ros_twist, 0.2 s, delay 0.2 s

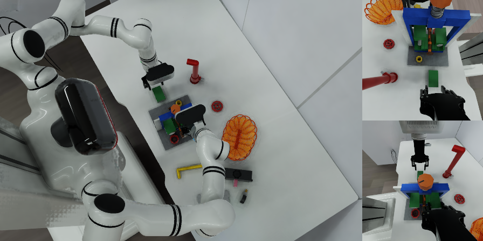R 332 -29 88, 5 51 -86, 100 -9 0, 36. L 300 182 46, -2 -15 -99, -99 10 0, 46. Camera 144 -314 1347, 13 24 -96, 87 -49 -1

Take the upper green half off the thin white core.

right_twist: {linear: {x: 0.021, y: -0.130, z: -0.011}, angular: {x: 0.02, y: -0.02, z: 0.02}}
right_gripper: {position: 0.000}
left_twist: {linear: {x: 0.000, y: 0.000, z: 0.000}, angular: {x: 0.00, y: 0.00, z: 0.00}}
left_gripper: {position: 0.046}
